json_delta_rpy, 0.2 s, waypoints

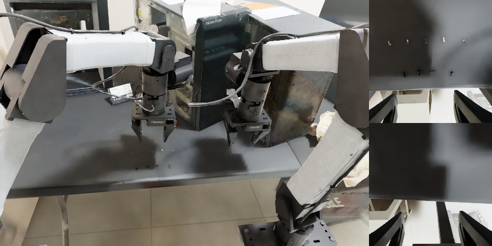R 231 -257 95, 0 0 -100, 1 -100 0, 60. L 263 -22 94, -2 4 -100, -1 -100 -4, 60. Camera -259 -1 553, 77 -15 -62, -14 -99 7

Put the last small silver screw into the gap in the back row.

{"right": {"position": {"x": 0.1, "y": 0.2, "z": 0.0}, "rotation": {"roll": 0.0, "pitch": 0.1, "yaw": 0.0}}, "left": {"position": {"x": -2.3, "y": 0.7, "z": 19.2}, "rotation": {"roll": -1.7, "pitch": -0.8, "yaw": 0.1}}}
